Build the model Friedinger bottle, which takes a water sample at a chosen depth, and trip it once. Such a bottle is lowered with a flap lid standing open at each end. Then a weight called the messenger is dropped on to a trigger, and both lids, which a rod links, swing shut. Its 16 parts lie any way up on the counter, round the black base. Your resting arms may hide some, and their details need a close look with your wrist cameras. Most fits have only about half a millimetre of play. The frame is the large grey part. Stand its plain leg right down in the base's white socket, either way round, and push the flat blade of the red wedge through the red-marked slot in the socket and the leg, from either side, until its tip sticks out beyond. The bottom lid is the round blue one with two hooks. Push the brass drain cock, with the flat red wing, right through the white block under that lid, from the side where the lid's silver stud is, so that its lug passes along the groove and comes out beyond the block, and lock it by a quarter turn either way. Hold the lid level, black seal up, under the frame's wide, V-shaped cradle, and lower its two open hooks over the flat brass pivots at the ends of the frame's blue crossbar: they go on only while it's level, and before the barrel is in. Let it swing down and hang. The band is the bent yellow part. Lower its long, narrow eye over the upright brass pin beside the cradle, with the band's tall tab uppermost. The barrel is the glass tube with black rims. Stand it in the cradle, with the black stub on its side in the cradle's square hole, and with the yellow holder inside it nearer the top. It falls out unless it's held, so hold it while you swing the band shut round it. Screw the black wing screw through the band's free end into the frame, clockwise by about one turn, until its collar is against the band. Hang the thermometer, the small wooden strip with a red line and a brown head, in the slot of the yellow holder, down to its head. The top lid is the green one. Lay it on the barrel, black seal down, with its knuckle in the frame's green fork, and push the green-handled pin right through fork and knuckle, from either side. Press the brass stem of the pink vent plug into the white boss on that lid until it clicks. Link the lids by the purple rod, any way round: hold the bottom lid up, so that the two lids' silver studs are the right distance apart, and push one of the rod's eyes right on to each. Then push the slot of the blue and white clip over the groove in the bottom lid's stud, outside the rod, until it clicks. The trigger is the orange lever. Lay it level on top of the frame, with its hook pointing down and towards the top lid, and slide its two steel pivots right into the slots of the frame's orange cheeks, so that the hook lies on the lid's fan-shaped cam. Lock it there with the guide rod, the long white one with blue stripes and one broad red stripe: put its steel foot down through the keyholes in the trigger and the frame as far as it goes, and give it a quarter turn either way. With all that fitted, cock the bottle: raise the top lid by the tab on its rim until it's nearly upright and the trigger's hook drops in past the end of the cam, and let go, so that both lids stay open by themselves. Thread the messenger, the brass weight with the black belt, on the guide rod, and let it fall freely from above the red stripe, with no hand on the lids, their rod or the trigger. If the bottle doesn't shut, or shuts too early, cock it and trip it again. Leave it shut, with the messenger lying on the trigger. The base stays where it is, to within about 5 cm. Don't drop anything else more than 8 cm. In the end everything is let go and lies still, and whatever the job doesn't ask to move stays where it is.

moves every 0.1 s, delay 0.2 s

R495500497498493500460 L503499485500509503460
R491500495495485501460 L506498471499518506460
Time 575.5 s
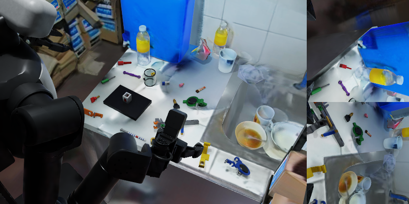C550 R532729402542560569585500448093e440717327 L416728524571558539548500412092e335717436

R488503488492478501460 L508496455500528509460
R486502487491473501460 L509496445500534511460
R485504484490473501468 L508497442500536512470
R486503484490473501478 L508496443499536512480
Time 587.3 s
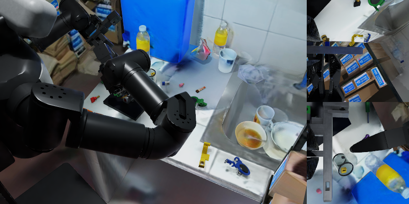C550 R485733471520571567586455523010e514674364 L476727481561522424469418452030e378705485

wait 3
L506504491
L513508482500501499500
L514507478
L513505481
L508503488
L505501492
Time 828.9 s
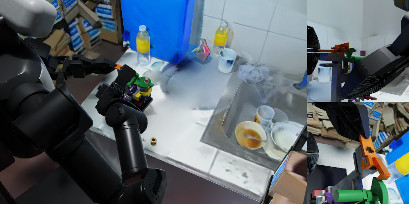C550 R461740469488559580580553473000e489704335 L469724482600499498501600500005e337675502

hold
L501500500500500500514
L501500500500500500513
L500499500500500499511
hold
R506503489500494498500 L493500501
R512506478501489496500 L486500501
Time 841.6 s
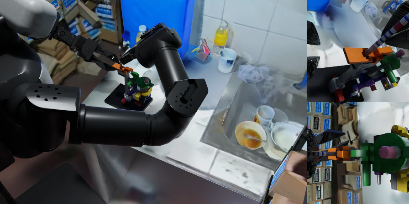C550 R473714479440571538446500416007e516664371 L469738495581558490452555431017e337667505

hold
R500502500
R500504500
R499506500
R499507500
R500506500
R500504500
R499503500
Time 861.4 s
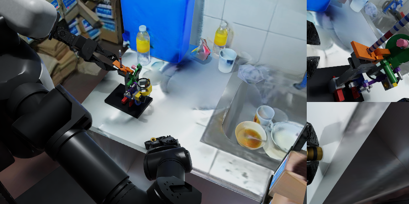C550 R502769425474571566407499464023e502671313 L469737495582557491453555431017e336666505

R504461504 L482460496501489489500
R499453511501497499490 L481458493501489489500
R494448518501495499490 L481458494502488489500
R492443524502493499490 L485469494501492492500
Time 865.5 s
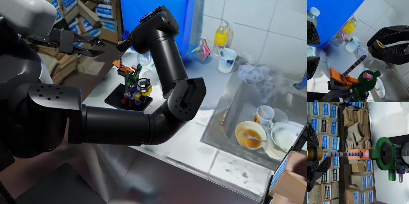C550 R473698481441570540443500417023e515667374 L458711492592535515487565425017e321655499

R498505500
R498505500
R499506500
R499507500
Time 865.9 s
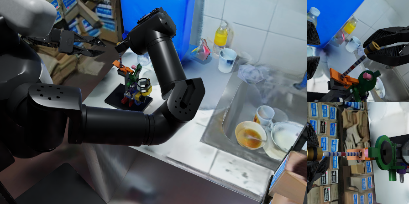C550 R471699481441570540444500417023e515668374 L458711492592535515487565425017e321655499

R499508500
R499508500
R500508500
R500508500
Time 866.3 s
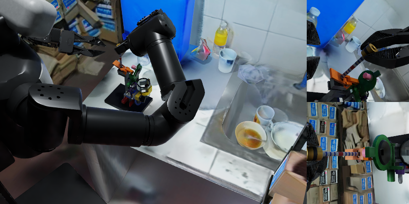C550 R471701481441570540444500417023e514668374 L458711492592535515487565425017e321655499

R500508500
R500508500
R500507500
R500506499
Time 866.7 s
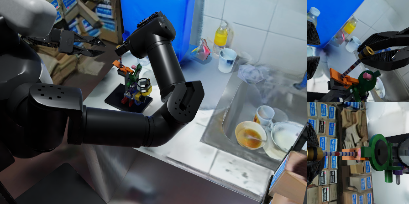C550 R471703481441570540444500417023e514669374 L458711492592535515487565425017e321655499

R500504499
R500503500
R499502500
R499502500
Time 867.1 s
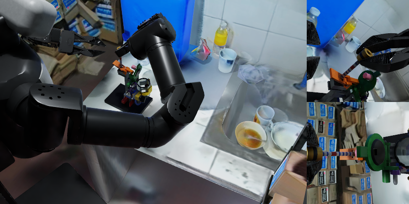C550 R471704481441570540444500417023e514670374 L458711492592535515487565425017e321655499

R499502500
R499502500
R499502500
R499502500
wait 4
R500500500500500500520
R501500500500500500521
R501500500500500500518
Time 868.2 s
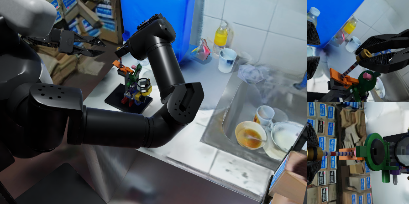C550 R471705481441570540444500417024e514670374 L458711492592535515487565425017e321655499

R501500500500500500508
R505495497
R509489494
R516481491
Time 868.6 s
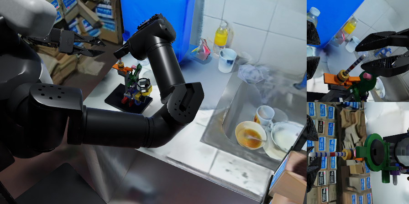C550 R471705481441570540444499417042e514670373 L458711492592535515487565425017e321655499

R520477489
R517481492
R511486495
R505492497
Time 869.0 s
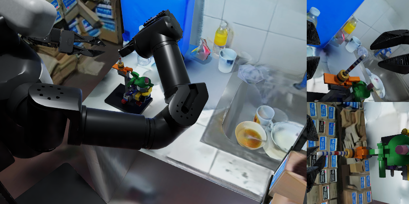C550 R478698477441570540444499417042e516666370 L458711492592535515487565425017e321655499

R503496499
R501498500
R501498500
R501498500
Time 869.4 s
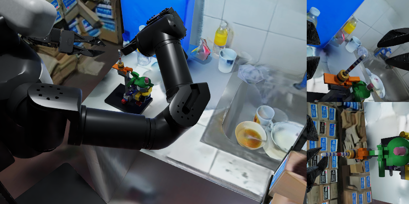C550 R479696476441570540444500417042e516665369 L458711492592535515487565425017e321655499

R501498500
R501498500
hold
hold
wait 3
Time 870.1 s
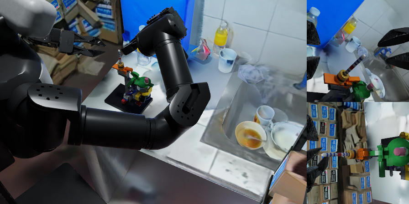C550 R479696476441570540444500417042e516665369 L458711492592535515487565425017e321655499

hold
hold
hold
hold
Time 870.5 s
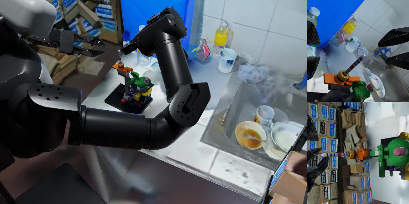C550 R479696476441570540444500417042e517665369 L458711492592535515487565425017e321655499

hold
hold
hold
hold
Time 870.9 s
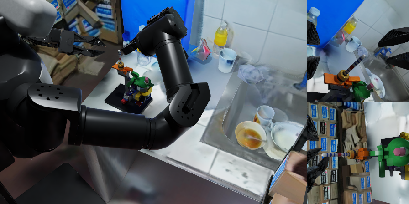C550 R479696476441570540444500417042e517665369 L458711492592535515487565425017e321655499

done
